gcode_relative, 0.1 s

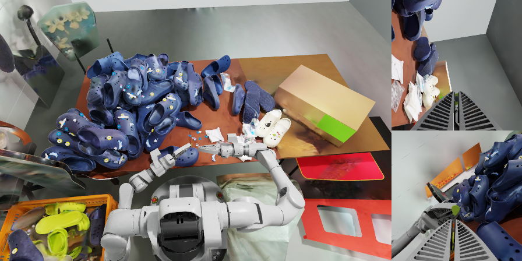R 422 -103 241, 12 99 -1, 81 -10 -57, 4. L 439 -35 253, 55 -83 8, -19 -3 98, 5. Camera -146 -40 1298, 55 -4 -84, -7 -100 -1

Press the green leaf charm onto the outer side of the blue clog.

T1 G91 G1 X0.9 Y1.3 Z0.7 A0.0 B0.0 C0.0 S4.9
T2 G91 G1 X-2.1 Y0.8 Z1.3 A-1.0 B0.0 C-0.2 S1.3
